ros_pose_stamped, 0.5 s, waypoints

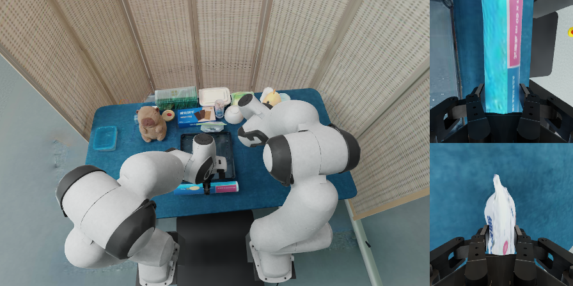R 474 -306 112, -9 -48 -88, -15 -86 48, 33. L 242 24 99, -24 2 -97, -97 -3 24, 46. Camera -85 -18 1150, 47 0 -88, -4 -100 -2
right_pose: {position: {x: 0.4736, y: -0.3065, z: 0.1119}, orientation: {x: 0.965, y: -0.085, z: -0.024, w: 0.248}}
right_gripper: {position: 0.0329}
left_pose: {position: {x: 0.2424, y: 0.0241, z: 0.0992}, orientation: {x: 0.710, y: -0.693, z: -0.094, w: 0.079}}
left_gripper: {position: 0.0462}

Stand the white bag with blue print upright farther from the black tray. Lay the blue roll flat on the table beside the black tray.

right_pose: {position: {x: 0.4763, y: -0.3056, z: 0.1104}, orientation: {x: 0.965, y: -0.086, z: -0.023, w: 0.247}}
right_gripper: {position: 0.0003}
left_pose: {position: {x: 0.2481, y: 0.0158, z: 0.0412}, orientation: {x: 0.712, y: -0.692, z: -0.086, w: 0.087}}
left_gripper: {position: 0.0061}
